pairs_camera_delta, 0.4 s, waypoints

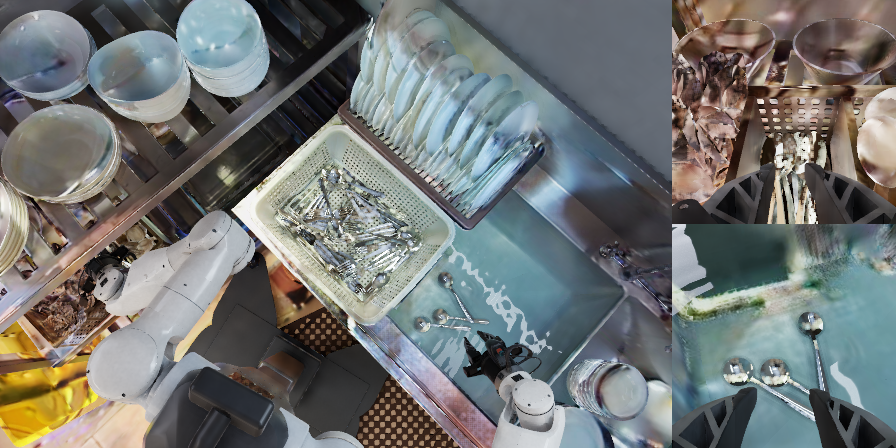R 353 297 1150, -24 -35 90, 92 -39 9, 37. L -655 92 1236, -61 -30 73, 62 -75 21, 20. Camera 1367, 0 -21 -98

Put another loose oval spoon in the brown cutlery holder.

R: position x=+0 y=+0 z=+0 rotation rx=+0.0 ry=+0.0 rz=-0.1 grip=+1 | L: position x=+92 y=+24 z=-49 rotation rx=+1.1 ry=-8.6 rz=-3.2 grip=+6
